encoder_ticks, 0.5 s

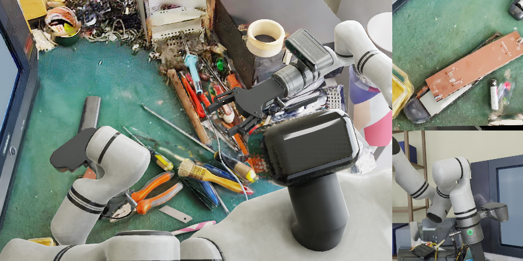R joints 46 98 -100 -33 -49 -100 72, 311 -5 226, -23 97 -7, 97 23 0, 61. L joints -26 -97 103 125 141 121 -255, 276 251 67, 21 10 -97, 44 -90 0, 19. Camera -159 221 956, 53 -19 -83, -34 -94 0
2573,3166,907,1677,1495,907,2872,61,1747,943,3224,3466,3656,3420,-851,19

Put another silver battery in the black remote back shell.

2573,3166,907,1677,1495,907,2872,62,1764,975,3261,3372,3675,3298,-797,20
